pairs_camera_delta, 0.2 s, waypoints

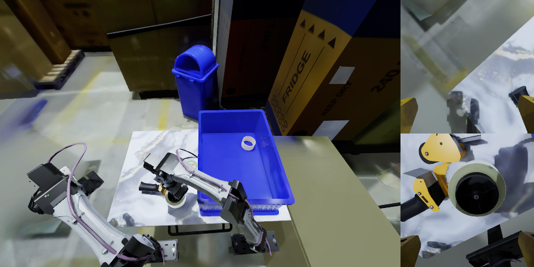R -132 247 726, -10 58 81, 82 51 -26, 93. L -450 222 603, -39 29 87, 62 -62 48, 94. Camera 889, -1 -63 -78

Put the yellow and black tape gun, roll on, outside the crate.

done
